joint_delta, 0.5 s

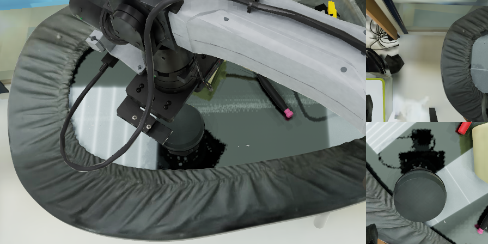R joints 53 125 119 -82 2 1, 263 27 119, 3 0 -100, 78 -62 3, 98. L joints 14 78 99 -83 6 11, 282 360 306, 49 0 -87, 2 -100 1, 98. Camera -2 0 700, 37 4 -93, -7 -100 -7

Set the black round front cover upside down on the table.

R507529520486489479500
